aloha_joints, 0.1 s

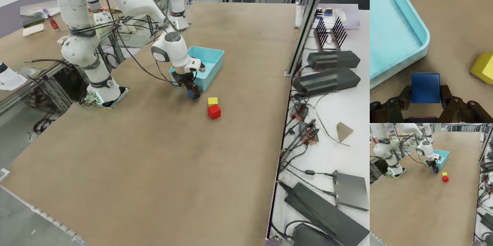R joints 19 18 -2 -138 26 163 -63, 506 153 29, 10 16 -98, 83 -56 -1, 50. Camera 886 -596 734, -35 56 -75, 90 41 -11
[0.334, 0.319, -0.039, -2.411, 0.456, 2.850, -1.100, 0.79]

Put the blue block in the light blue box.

[0.399, 0.096, -0.122, -2.423, 0.224, 2.642, -0.974, 0.15]
